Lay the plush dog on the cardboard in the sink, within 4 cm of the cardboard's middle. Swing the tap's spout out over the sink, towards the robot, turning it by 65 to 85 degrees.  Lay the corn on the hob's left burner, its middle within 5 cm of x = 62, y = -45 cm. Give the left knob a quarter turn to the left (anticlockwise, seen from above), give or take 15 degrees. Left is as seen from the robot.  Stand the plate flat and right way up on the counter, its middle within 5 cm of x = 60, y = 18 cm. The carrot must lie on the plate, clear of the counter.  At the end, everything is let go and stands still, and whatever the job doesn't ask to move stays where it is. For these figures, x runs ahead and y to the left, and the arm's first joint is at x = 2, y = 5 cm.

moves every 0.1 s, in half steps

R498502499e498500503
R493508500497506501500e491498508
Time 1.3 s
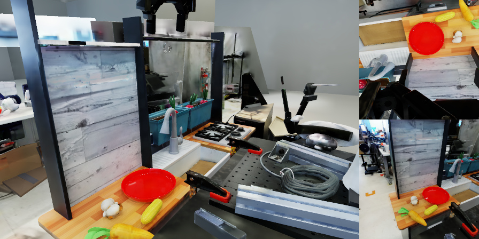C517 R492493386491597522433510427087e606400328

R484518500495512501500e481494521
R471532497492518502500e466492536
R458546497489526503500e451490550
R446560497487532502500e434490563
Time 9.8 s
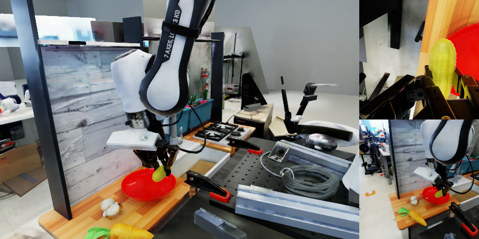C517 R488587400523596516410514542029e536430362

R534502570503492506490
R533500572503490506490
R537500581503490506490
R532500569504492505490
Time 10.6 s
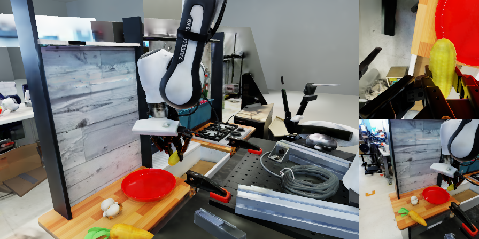C517 R499586423519597517408512538029e540430372

R533506572502492504490
R531508575504492505490
R532508585504490505490
R523510573504492505490
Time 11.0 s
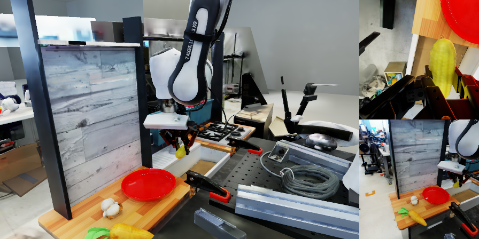C517 R505585433518597517408511537029e543430377

R524512578504492505490
R524514583504490505490
R528518592504490505490
R522518577504490505490
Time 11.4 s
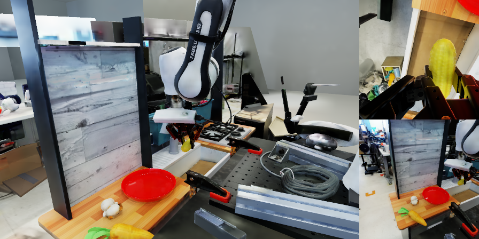C517 R510585444517597518407510535029e546430382

R523520580504492505490
R522520582504490505490
R523520589504490505490
R517520574504492505490
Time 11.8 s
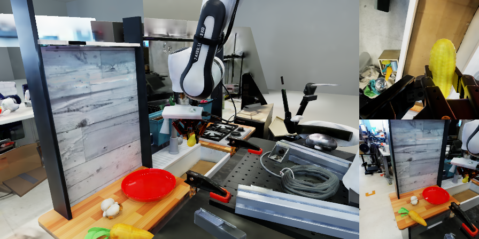C517 R515584456515597519406508534029e549432387

R518522577504492505490
R519522580504490505490
R523522589504490505490
R516522576504492505490
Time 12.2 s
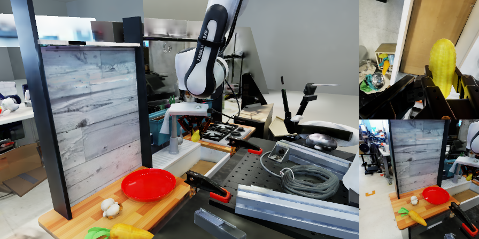C517 R520584467514597520406507532029e552434393

R519522580504492505490
R519522583504492505490
R522522591504490505490
R518522577503492502490
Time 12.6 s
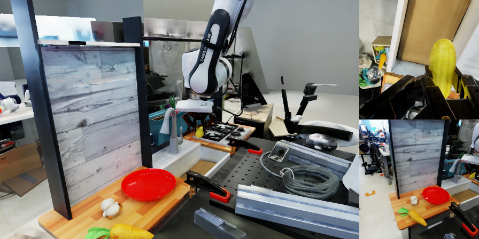C517 R524584476513597521405506530029e556437397

R521524579503492502490
R520524581503492502490
R524524587503492502490
R520524574502494501490
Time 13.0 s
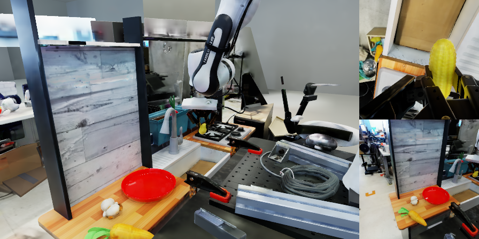C517 R529584489511597523404504528029e560441403

R522524577501494503490
R523524580501494503490
R527524589501494503490
R522524575
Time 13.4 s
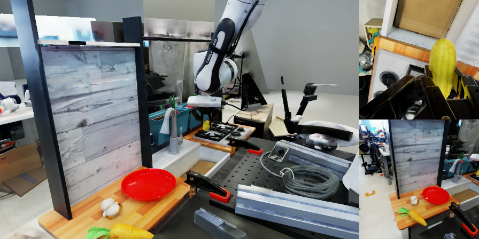C517 R534584500510597523403503525029e565445408

R522526577501496503490
R520526581
R523526589501494503490
R516526576501496503490
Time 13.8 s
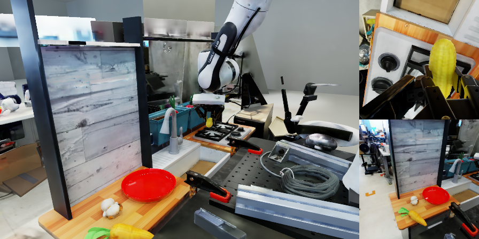C517 R539584511509597524403503524029e569450413

R520530581502496504490
R521532584502496504490
R523534592502494504490
R518532577502496504490
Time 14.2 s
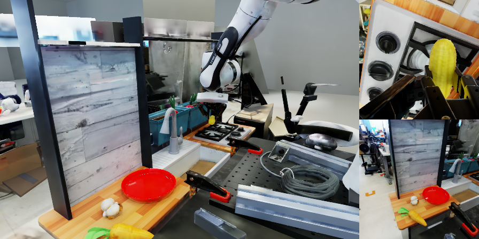C517 R543584521508597525402502522029e573455416

R515558566
R511584557501498503490
R507604552
R501598542
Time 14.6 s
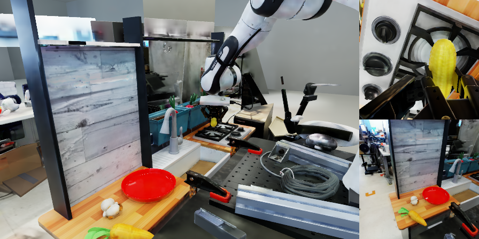C517 R546591529507597524402502521029e575466420

R498584531
R494558522
R493536517
R493522512501498503522
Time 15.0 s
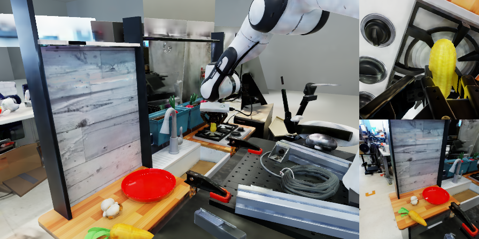C517 R546598531506597525402501521029e576475421

R495518509501498503522
R497518505501498503522
R498522503502500501514
R499522502502500501505
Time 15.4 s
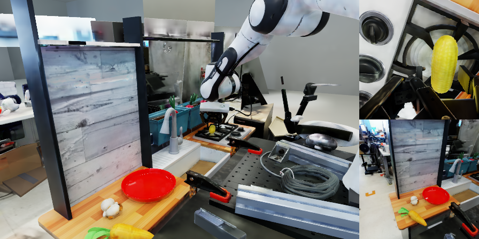C517 R546598532506597525402501520051e576476421

R497518501
R498508503
R497500505
R497496505
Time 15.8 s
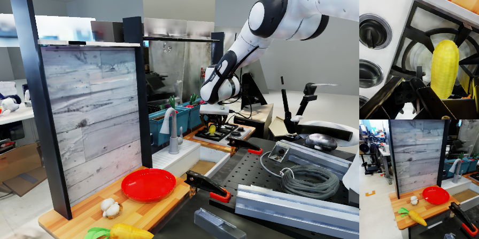C517 R546601532505597525402500520051e576478421

R498494503
hold
hold
R501464487
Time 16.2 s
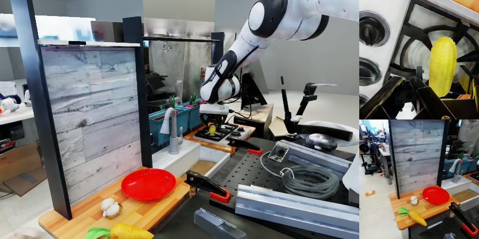C517 R546600533505596526402499520051e576477421

R501430475
R516420461492492498500
R532420445485486498500
R555442432476474498500
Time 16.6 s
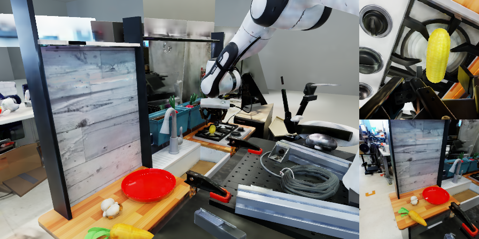C517 R546592532503597526401499516051e578470421

R575466421470466496500
R583482421470464496500
R576490424471466497500
R560492431474470497500
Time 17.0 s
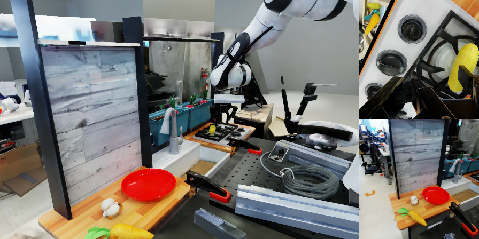C517 R557591525500599514400500501051e586463421

R537490443481478496500
R526488450483480497500
R521486455486482496500
R523486456486484496500
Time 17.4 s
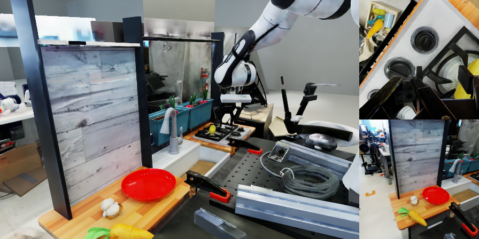C517 R560591522499600509400499492051e590462422

R526486459486486496500
R526486462486488496500
R525486464489488496500
R524486466489488496500
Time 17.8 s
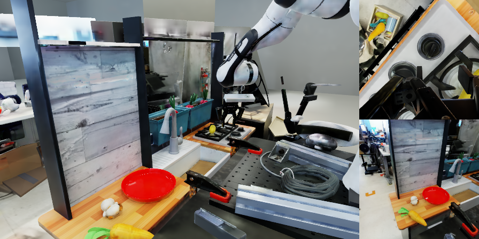C517 R563591519498600505401499486051e592461422

R523484465489490496500
R516484468490492497500
R512484470493494496500
R510484474493496496500
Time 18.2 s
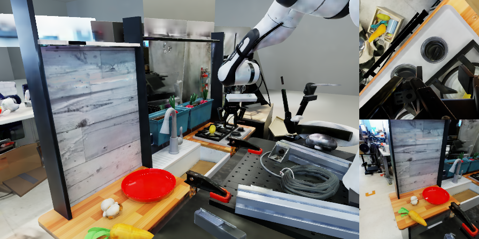C517 R565591518498600503401499483051e594461422

R508484474493496496500
R509484475493496496500
R508484477493498496500
R509484480
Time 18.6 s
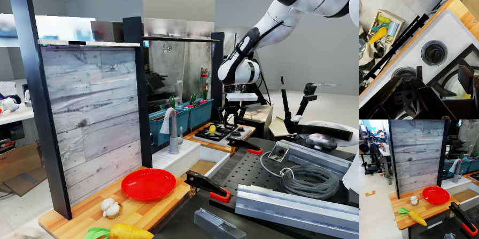C517 R565591516499600501402499483051e594460421

R506488485
R505494491
R502500497
hold
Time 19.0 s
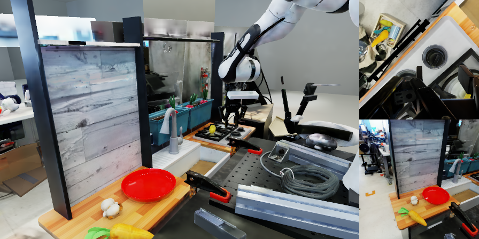C517 R566589515500600499402500482051e594458421

R499504502
R500504504
R500504504
R500502504
R500502504
R500502504
R500502504
R500502504
R499532506
R498562508
R498568508
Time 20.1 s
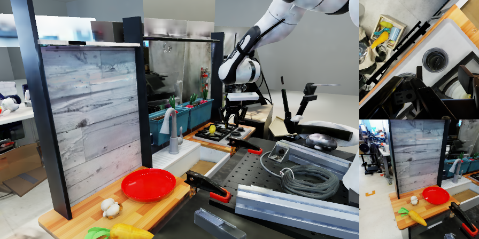C517 R566592514500600498402500482051e594460421

R496578514
R496578519
R495568520
R497558521
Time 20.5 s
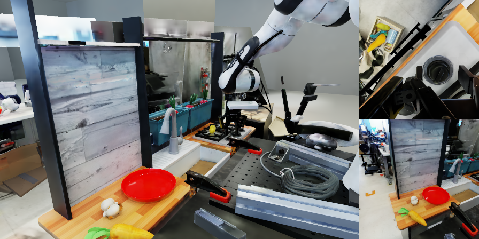C517 R566601513499600497402499483051e594467423

R495540520505500499500
R495524520505498499500
R495514520506498497460
R494508518506498497460
